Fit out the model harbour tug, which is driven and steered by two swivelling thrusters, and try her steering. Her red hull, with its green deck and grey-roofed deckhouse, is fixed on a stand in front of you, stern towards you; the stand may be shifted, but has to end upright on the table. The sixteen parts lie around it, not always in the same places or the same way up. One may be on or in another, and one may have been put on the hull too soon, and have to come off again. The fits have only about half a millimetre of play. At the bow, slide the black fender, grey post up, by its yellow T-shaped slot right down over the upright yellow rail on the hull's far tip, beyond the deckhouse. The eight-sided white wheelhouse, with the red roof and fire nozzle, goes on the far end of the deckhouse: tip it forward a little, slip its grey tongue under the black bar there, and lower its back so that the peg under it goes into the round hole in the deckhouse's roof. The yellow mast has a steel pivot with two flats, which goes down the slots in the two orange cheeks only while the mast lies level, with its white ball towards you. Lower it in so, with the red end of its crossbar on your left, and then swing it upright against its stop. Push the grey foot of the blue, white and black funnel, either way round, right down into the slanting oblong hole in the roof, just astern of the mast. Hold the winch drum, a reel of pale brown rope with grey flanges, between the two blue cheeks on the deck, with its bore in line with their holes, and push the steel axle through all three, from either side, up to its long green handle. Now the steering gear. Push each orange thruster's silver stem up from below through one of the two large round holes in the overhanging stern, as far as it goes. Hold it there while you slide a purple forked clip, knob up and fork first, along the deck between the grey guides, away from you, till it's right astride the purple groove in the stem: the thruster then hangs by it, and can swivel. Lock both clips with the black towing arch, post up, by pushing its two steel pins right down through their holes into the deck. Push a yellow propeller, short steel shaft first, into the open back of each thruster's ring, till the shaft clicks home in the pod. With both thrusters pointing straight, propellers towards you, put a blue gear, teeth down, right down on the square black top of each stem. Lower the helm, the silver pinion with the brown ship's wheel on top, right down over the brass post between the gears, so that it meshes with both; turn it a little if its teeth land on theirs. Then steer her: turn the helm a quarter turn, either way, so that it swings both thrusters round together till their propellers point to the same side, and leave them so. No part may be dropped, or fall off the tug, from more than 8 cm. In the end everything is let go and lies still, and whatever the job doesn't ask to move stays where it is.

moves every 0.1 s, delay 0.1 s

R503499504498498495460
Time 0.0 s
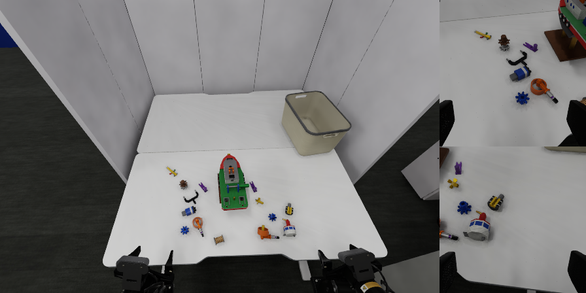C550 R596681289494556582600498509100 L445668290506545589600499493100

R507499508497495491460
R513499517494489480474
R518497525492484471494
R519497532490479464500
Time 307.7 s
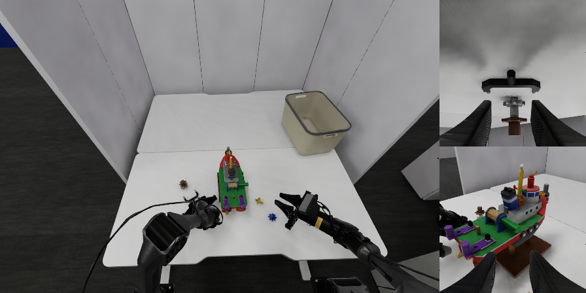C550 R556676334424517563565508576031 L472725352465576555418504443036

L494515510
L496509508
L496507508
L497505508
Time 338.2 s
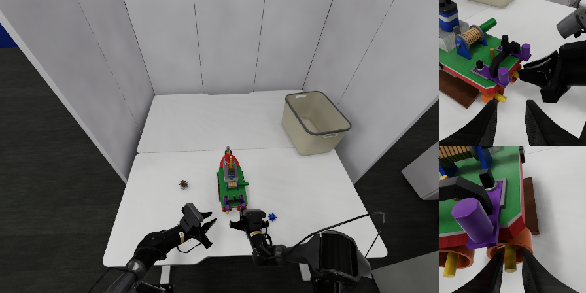C550 R526709333479541589595531508018 L492681324571540558564497423026

R539507476503474482500
R542517472502468479500
R533520472498468484500
R521517474495471490500
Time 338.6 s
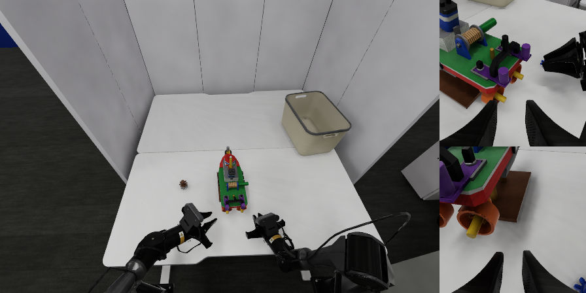C550 R539709328468543584595514529018 L492681324571540558564497423026

R510508488493477498500
R505501499492483502500
R512500507492488500500
R520501510492490497500
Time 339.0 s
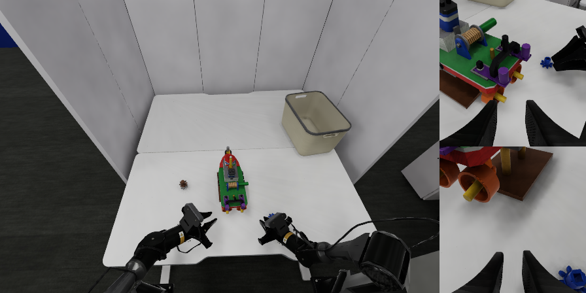C550 R547713326450552569585511552018 L492681324571540558564497423026

R533503512494493492500
R541504513495496489500
R538505509496498488500
R532503506497499490500
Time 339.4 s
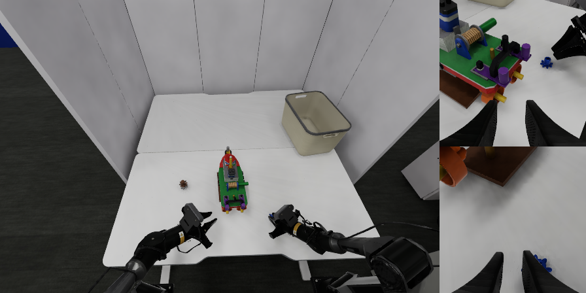C550 R558715331452562562583509556018 L492681324571540558564497423026

R517501502499499494500
R507499501
R500497500
R498497500
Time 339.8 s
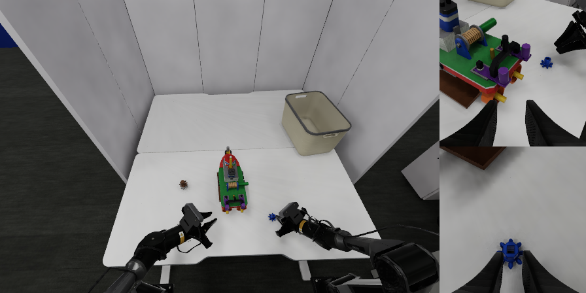C550 R565716332456567560583504555018 L492681324571540558564497423026

R497496500
R497496500
R497497500
R498499499
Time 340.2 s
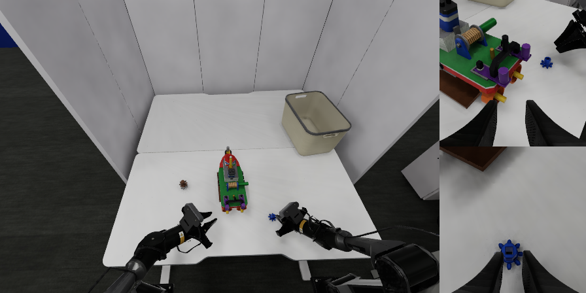C550 R565715333456566561583504555018 L492681324571540558564497423026

R498499499
hold
hold
hold
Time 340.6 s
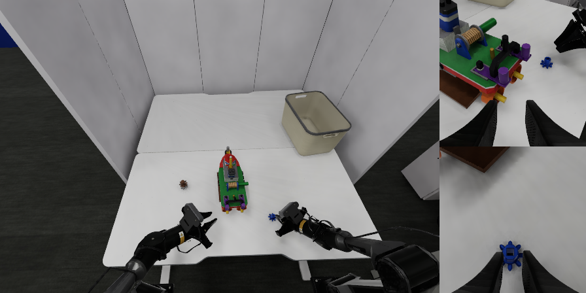C550 R565715333456566561583504556018 L492681324571540558564497423026

hold
R497506501500499501526
R495511502500499501526
R492517505500499501514
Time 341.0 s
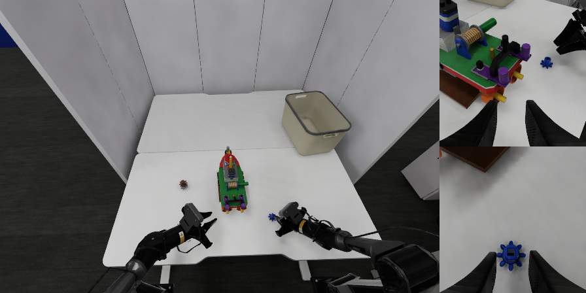C550 R564715332455566561582504556036 L492681324571540558564497423026

R493519507
R494518508501500501500
R496511507
R496509506
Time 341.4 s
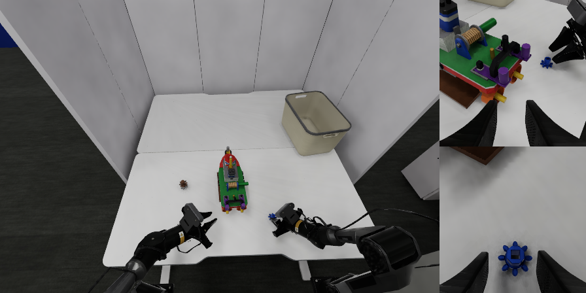C550 R562721334455566560582505557043 L492681324571540558564497423026

R497508506
R497509506
R497509505
R498507504
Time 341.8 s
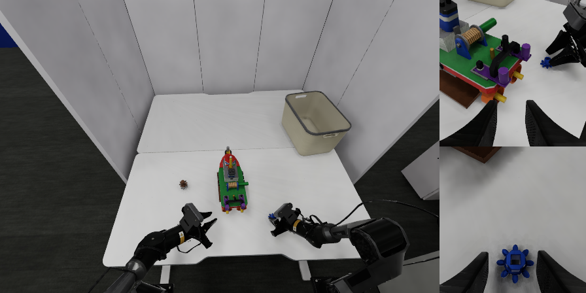C550 R561724335454566560582505557043 L492681324571540558564497423026

R498506504
R498507505
R499505504
R499503503
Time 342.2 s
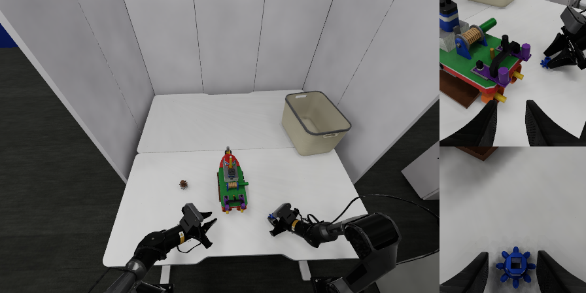C550 R560726336454566560582505557043 L492681324571540558564497423026

R500501502
R500501502
R500501502
R500501501
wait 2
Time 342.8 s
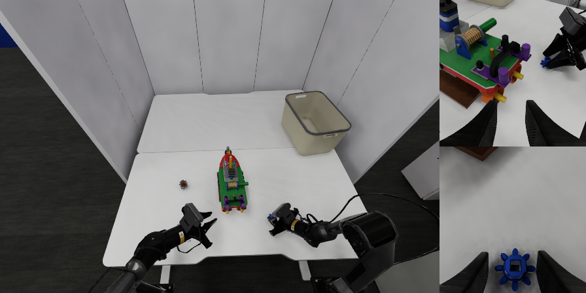C550 R560726336454565560582505557043 L492681324571540558564497423026

R500501500501500500460
R500501500501500500460
R500501499500500500471
R501501498499500500483
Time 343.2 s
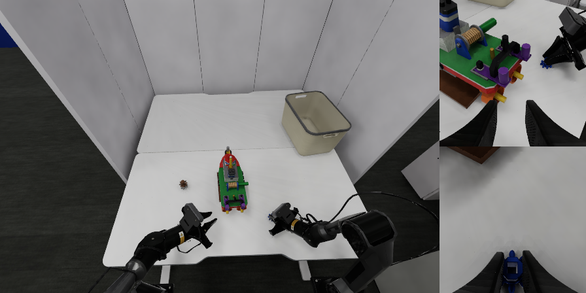C550 R560726337454564561582504557017 L492681324571540558564497423026

R501501498499500500483
R501501498499500500483
R501501498
R501501498
R501501498
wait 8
R500495500
R499490499
R501480504501500498490
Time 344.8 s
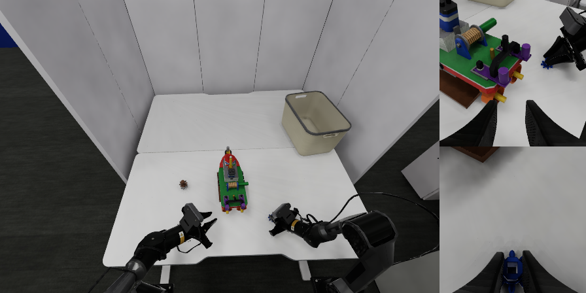C550 R560726336454565560582505557017 L492681324571540558564497423026

R503470511503500496490
R510468528504500487490
R517469544504501480490
R515473547499497476490
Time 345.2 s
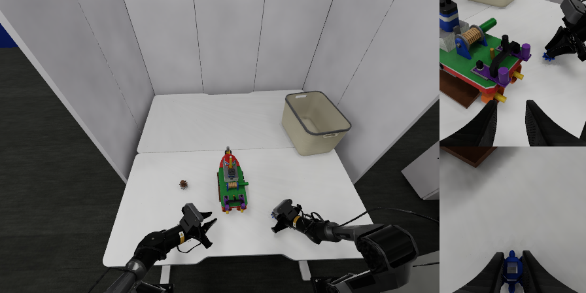C550 R563719339461569561583497556017 L492681324571540558564497423026

R510475542494494475490
R491473527489486483490
R485480513491485491490
R469478502487479498490
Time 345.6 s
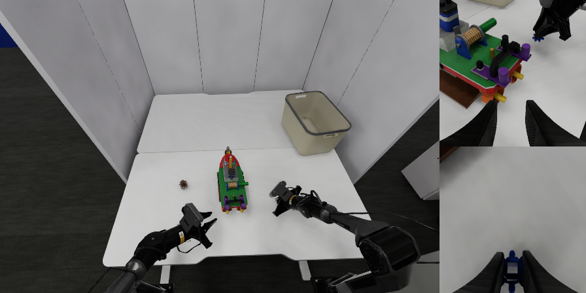C550 R566711352476581554576481563017 L492681324571540558564497423026

R453468496487472505490
R439456492488465510490
R431448488493461516490
R429446486496460519490
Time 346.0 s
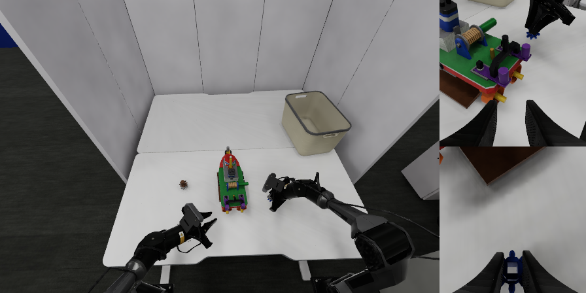C550 R553702351460586531554495584017 L492681324571540558564497423026

R430446487501461521490
R430446488503461523490
R441456489505467522490
R451466490506472520490
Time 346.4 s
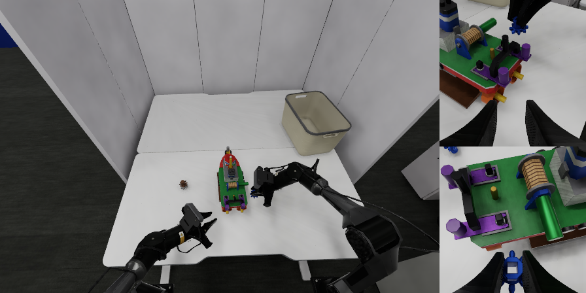C550 R532687349434575508516504599017 L492681324571540558564497423026

R468486494505482514490
R480500499504490509490
R489506502503496505490
R494506503502499503490
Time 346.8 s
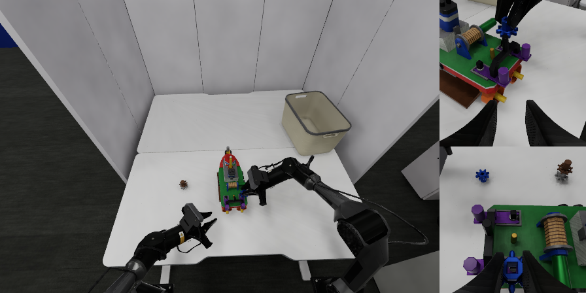C550 R523684347424565496496502600017 L492681324571540558564497423026

R495503504
R495499505502500502490
R495497505502500502490
R495496505502500503490
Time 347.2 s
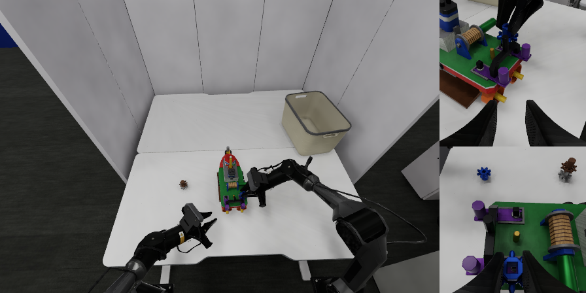C550 R523686347424565495496503600017 L492681324571540558564497423026

R495495505502500503490
R495495505502500502490
R496496504
R497496504
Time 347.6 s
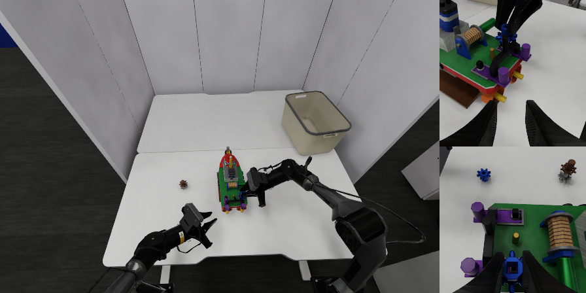C550 R523686347424565495495502600017 L492681324571540558564497423026

R498497502
R498498501
hold
hold
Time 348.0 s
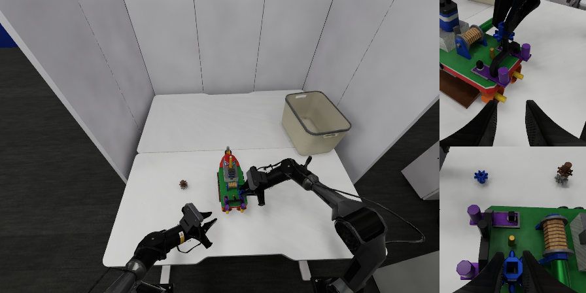C550 R522686348423564496496501600017 L492681324571540558564497423026

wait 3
R499501500
R498502499
R499503499
R500503500
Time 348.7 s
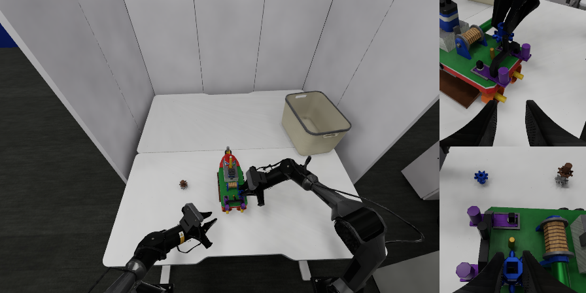C550 R522686348423564496495501600017 L492681324571540558564497423026

R501503500
R502504499498500500490
R502505499
R502505499
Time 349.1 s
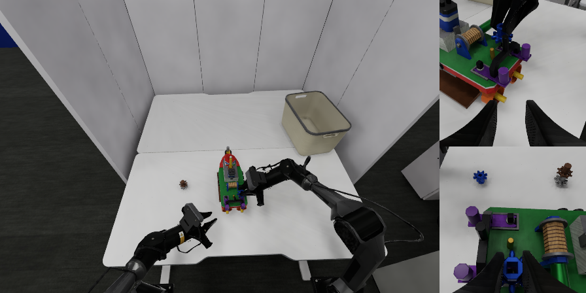C550 R521686348423564496495500600017 L492681324571540558564497423026

R502505499
R502505499498500499490
R502505499
R502504499
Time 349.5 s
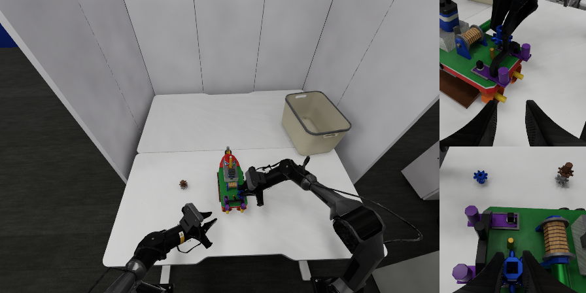C550 R521687348423564496495501600017 L492681324571540558564497423026

R502504499
R502504499
R503504499
R502504499
R502503499
R501503499
R501503499
R501503499
R501503499
R501502499
R501502499
R501502499
R501502499
R501502499
R501502499
R501502499
R501502499
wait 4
R500499499500499501490
R501496499500498503490
R500496499500498503490
R499496499
R498492500
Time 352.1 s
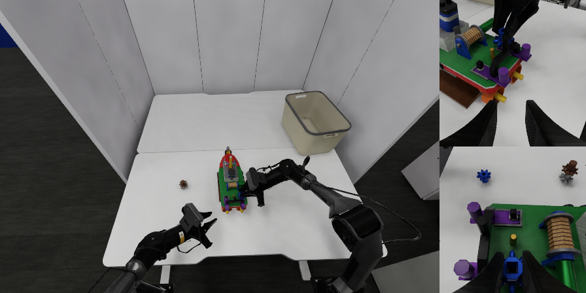C550 R522688348423563493494504600017 L492681324571540558564497423026

R498490500503500502490
R498491500
R498492501502500502490
R498493501
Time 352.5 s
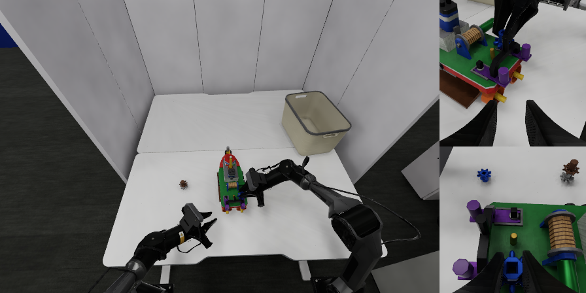C550 R522689348423563493494503600017 L492681324571540558564497423026

R498494501501500501490
R498494501
R498493501
R498493501
R498493501
R499494501
R499494501
R499494501
R499495501
R499495501
R499497501
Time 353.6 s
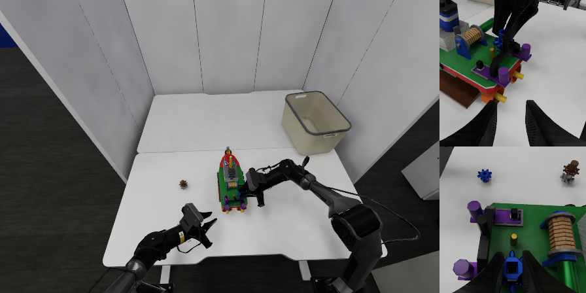C550 R522689348423563493493503600017 L492681324571540558564497423026

R499497501
R499498501
R500498501
R500498501
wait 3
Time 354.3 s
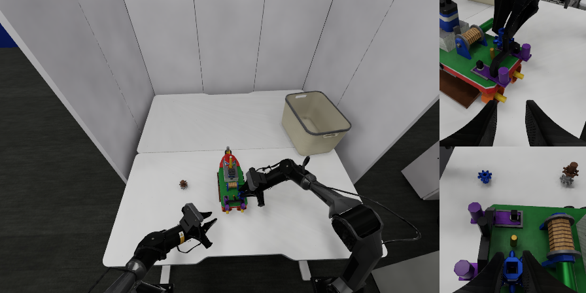C550 R522688348423563493493503600017 L492681324571540558564497423026

hold
R500502501499499500490
R500504501498496499490
R500506501498496499490
R500511500497498499490
R501512500497499499490
R501513500498500498490
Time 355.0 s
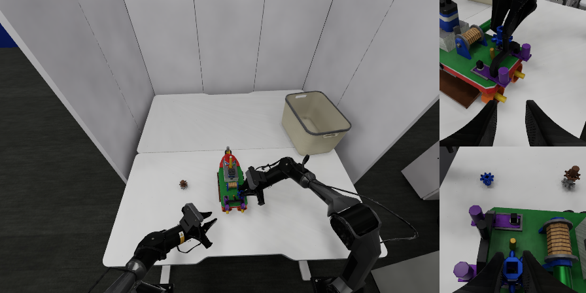C550 R521687348422562490490503599018 L492681324571540558564497423026

R501512500
R500511500
R501511501
R501511501
R501511501
R501511501
R501510501
R501509500
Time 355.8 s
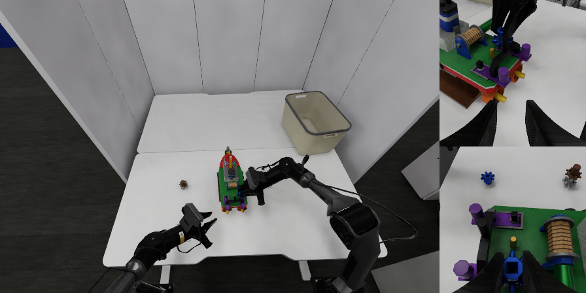C550 R521688348422562490490504599018 L492681324571540558564497423026

R501504500
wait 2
R499498499500502501490
R497496499500505502490
R497496499500507501490
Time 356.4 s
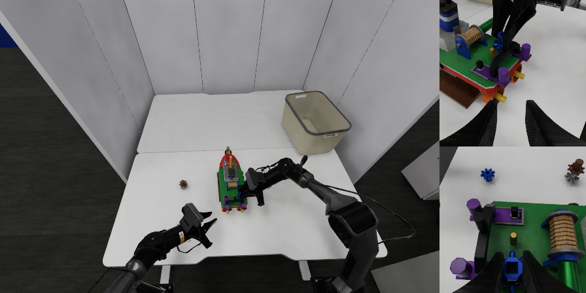C550 R521690348423563490491506599018 L492681324571540558564497423026

R498496499500507501490
R498497500500505501490
R498496499499503501490
R498496499
